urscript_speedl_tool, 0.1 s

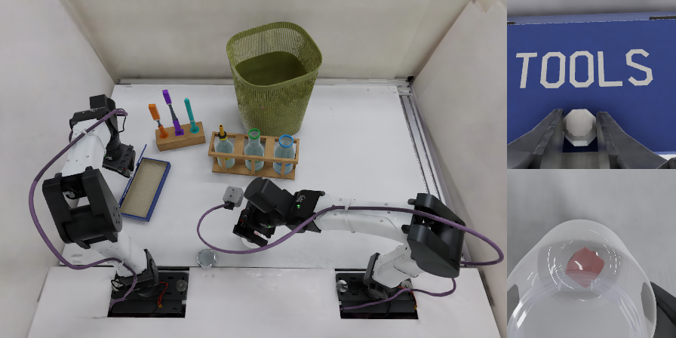R -10 854 308, -59 79 17, 29 0 96, 71. L -379 826 470, -27 96 6, 25 0 97, 17. Camera 940, -1 87 50, 100 1 0

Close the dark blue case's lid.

speedl(in_tool([0.000, 0.000, 0.000, 0.00, 0.00, 0.00]), a=5) # right
rq_move(67) # right
speedl(in_tool([-0.106, 0.002, 0.035, 0.03, 0.32, 0.00]), a=5) # left
rq_move(217) # left
